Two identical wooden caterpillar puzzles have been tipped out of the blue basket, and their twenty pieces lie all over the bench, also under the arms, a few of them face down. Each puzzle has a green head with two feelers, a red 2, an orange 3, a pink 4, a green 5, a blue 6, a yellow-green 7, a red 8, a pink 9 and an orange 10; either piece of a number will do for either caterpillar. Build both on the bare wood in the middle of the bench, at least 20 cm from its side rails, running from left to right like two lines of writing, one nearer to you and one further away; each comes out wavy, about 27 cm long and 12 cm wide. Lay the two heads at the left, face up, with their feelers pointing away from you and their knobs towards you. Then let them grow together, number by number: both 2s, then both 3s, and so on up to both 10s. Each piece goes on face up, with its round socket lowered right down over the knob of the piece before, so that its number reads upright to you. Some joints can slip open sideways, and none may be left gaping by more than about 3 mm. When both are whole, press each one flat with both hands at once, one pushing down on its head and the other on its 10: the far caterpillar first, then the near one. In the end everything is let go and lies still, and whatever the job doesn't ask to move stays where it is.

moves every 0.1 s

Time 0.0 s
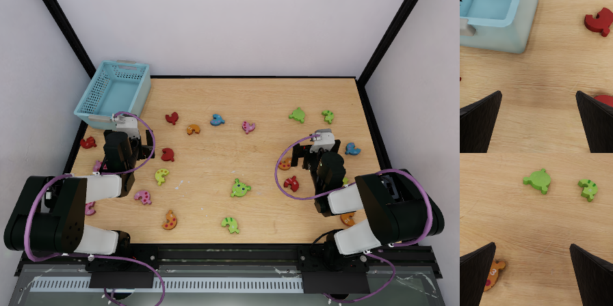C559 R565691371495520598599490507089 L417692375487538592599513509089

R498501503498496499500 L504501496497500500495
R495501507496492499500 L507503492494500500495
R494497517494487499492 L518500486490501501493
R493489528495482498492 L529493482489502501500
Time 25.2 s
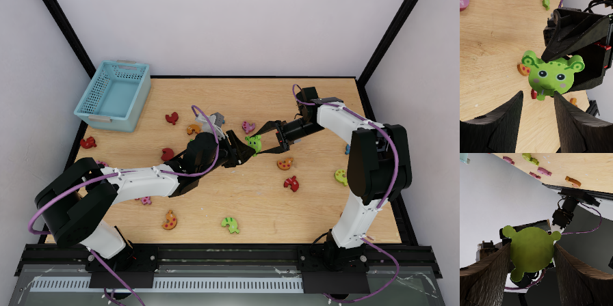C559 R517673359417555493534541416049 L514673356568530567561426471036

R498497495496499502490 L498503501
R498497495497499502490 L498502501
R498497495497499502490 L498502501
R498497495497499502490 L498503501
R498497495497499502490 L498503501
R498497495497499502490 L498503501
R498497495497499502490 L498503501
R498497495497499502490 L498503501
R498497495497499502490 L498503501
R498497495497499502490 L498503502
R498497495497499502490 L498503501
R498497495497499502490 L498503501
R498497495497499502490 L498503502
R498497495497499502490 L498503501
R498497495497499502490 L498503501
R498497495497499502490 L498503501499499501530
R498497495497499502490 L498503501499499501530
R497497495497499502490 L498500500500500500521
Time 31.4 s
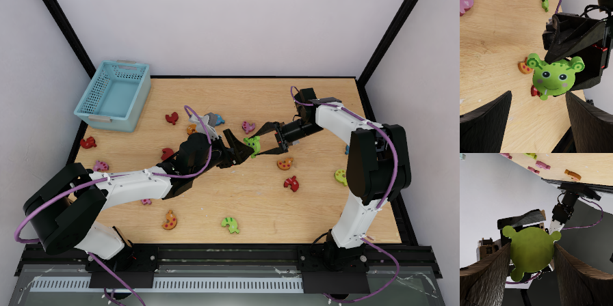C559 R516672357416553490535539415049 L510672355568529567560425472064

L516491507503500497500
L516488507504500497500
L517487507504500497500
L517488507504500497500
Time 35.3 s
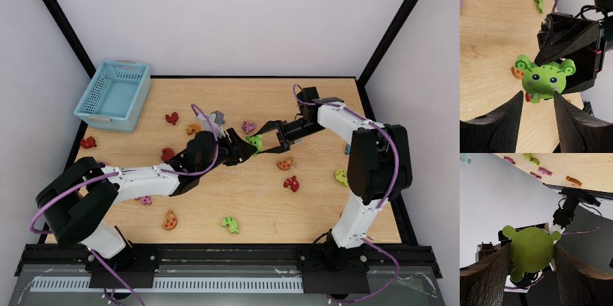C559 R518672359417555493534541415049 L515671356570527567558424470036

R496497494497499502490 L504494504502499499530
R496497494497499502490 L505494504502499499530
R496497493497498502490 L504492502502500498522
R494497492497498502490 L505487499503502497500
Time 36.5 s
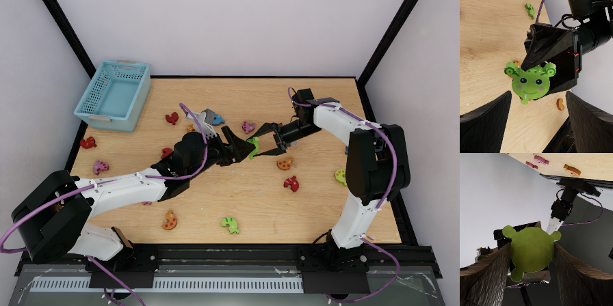C559 R515671356415552488536539415049 L510663353570522568555423468065

R505503506501502498490 L482509491497500505500
R503503504 L483508492498500505500
R501503502 L484508493498500504500
R501503502 L484509494498500504500
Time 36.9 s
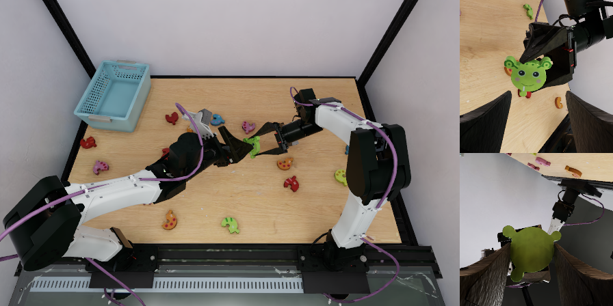C559 R516671356415552489535538414049 L508661351570521568555423468065

R501502501 L485512495497500505500
R500502501 L487513496497500505500
L488514495497500505500
L489513496498500505500
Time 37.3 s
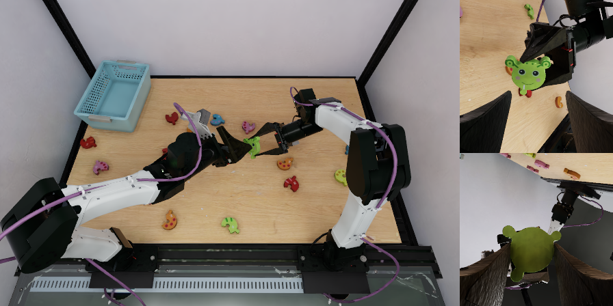C559 R516672356416553489535538415049 L507661351570522568555423468065

L489512496498500504500
L490512496498500504500
L491511496498500504500
L494508498499500503500
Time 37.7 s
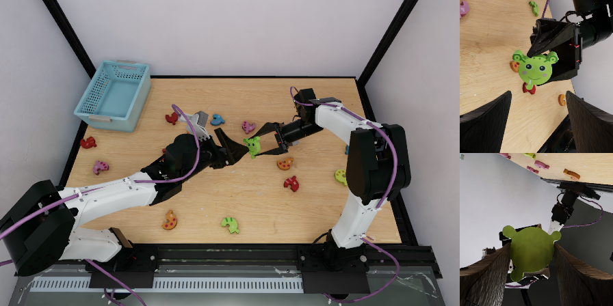C559 R516672357416553489535538415049 L506663350569524568556423470065

L497505499
L499503500
hold
hold
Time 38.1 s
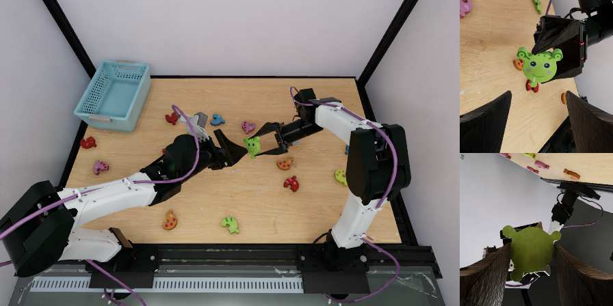C559 R516672357416553489535538415049 L505664350569526568558424470065

hold
L511498503501500498500
L521497507502501495500
L525501511502501496500
L527500514502500496500
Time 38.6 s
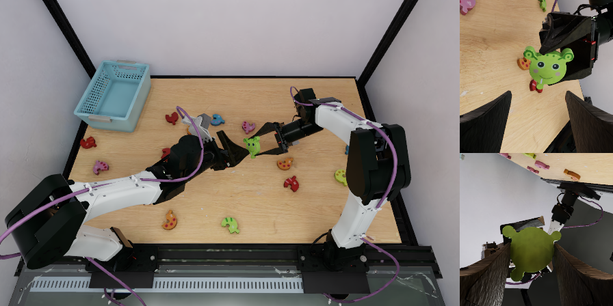C559 R516672357416553489535538415049 L506668351568528568559425471065

L524490511503500495500
L524483510504500493500
L522484510504500494500
L519487509503499494500
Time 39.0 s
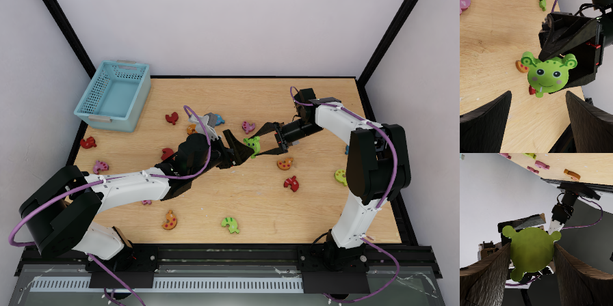C559 R516672357416553489535538415049 L510670354569528567559425470065

L518490509503499495500
L517489508503499495500
L517488508503499495500
L517488508502499495500
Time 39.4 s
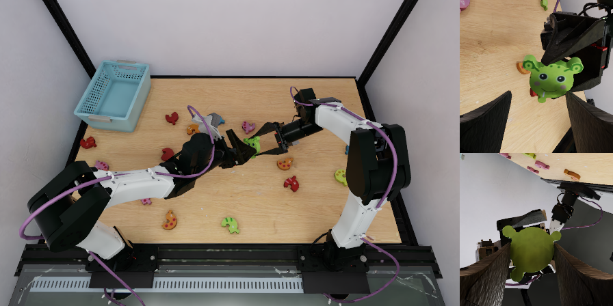C559 R516672357416553490535539415049 L512672355569529567560425471065

L517489508502499496500
L517489507502499496500
L516490506502499496500
R499499498 L514489505502499496500
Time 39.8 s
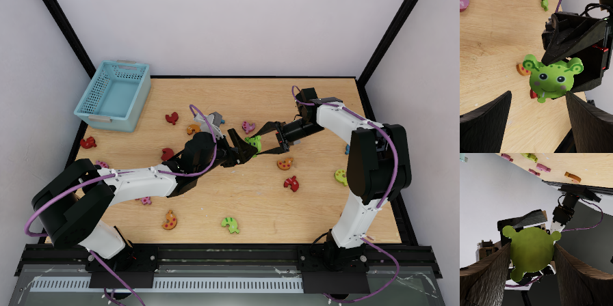C559 R517672358416554491534539415049 L513672356569529567560425471065

R498498497 L514489504502499496500
R498498497 L514488504502499496500
R498498498 L514488504502499496500
R497498497 L513488503502500495500
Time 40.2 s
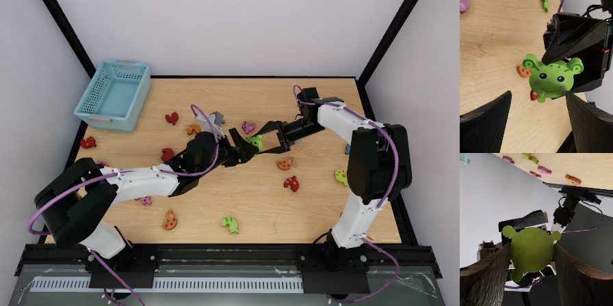C559 R518672359417555493534539414049 L514673357568529568561426471065

R495497495 L511488502502501495500
R494497494499498502490 L509488500502501495500
R494497494499498502490 L509488500502501495500
R494497493498498502490 L509488500502501496500
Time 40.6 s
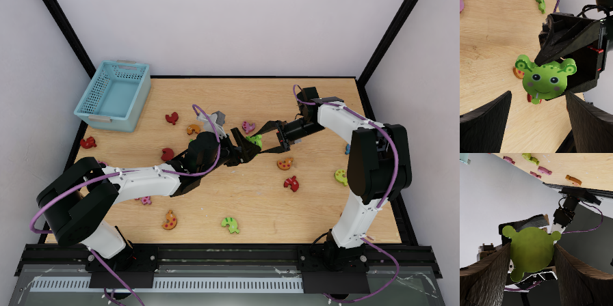C559 R517672358416554492534540415049 L516671356569527567559425469065

R496497494498498502490 L505492502501500497500
R502499499 L499499502
R506501503 L497503501
R505502504 L496505500
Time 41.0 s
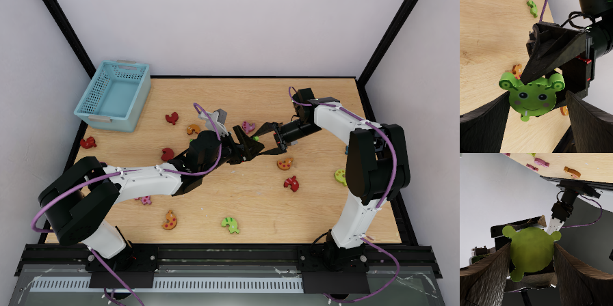C559 R515671356416552488536539415049 L517668357570524567556424468065

R504502503 L496505500
R504502503 L496505500
R503502503 L496505500
R502502502 L497505500
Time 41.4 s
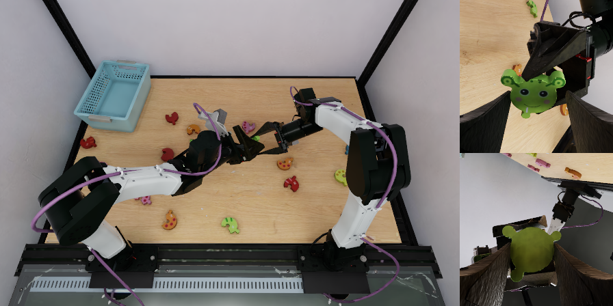C559 R516671357416552489535539415049 L517668357570524567556424468065

L497505499
L498505499
L498505499
L498505499499500501471
L498504499499500501471
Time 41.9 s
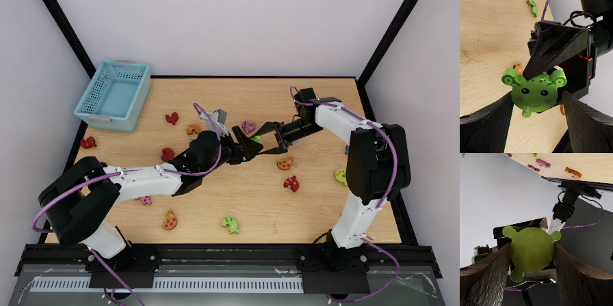C559 R516671357416552489535538414049 L517669357569524568557424469053

L498504499499500501479
L500501499499501500487
L500501498500501500487
L500501499500501500487
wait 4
R500501500501500499514
